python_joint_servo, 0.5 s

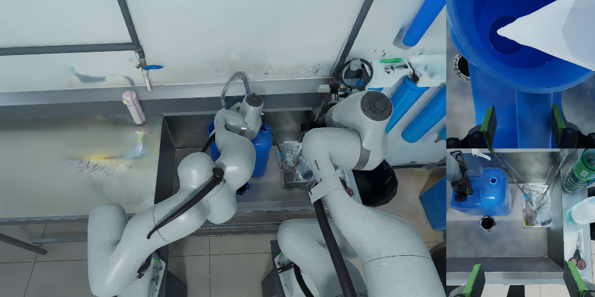R joints -2 -64 -7 -160 -3 124 -6, 345 -353 397, 47 1 -88, 2 -100 0, 88. L joints 103 -67 -129 -82 -46 130 -106, 595 -119 7, 18 12 -98, 98 -3 18, 64. Camera -184 -32 1149, 53 0 -85, -3 -100 -2
right.servo_j([-0.041, -1.109, -0.122, -2.799, -0.052, 2.170, -0.108])
right.gripper.move(0.088)
left.servo_j([1.806, -1.174, -2.247, -1.436, -0.810, 2.270, -1.853])
left.gripper.move(0.064)

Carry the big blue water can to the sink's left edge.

left.servo_j([1.827, -1.178, -2.261, -1.423, -0.822, 2.292, -1.823])
left.gripper.move(0.000)
